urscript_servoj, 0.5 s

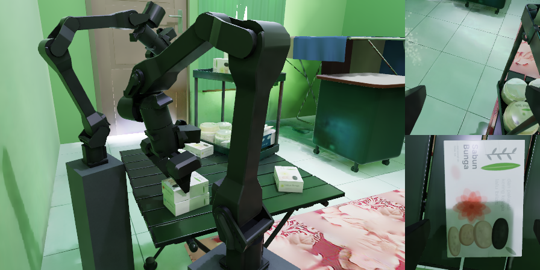R joints 93 85 56 -65 14 104, 29 -82 72, 25 -5 -97, -18 -98 0, 86. L joints 0 69 75 -43 0 -1, 353 311 297, 80 0 -60, 1 -100 1, 85. Camera -328 -551 373, 65 69 -31, 73 -69 0
servoj([1.6244, 1.4810, 0.9808, -1.1325, 0.2460, 1.8161]) # right
rq_move(0) # right
servoj([0.0002, 1.1963, 1.3094, -0.7518, -0.0025, -0.0107]) # left
rq_move(3) # left

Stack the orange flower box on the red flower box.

servoj([1.4552, 1.7053, 1.3807, -1.2716, 0.2099, 1.6310]) # right
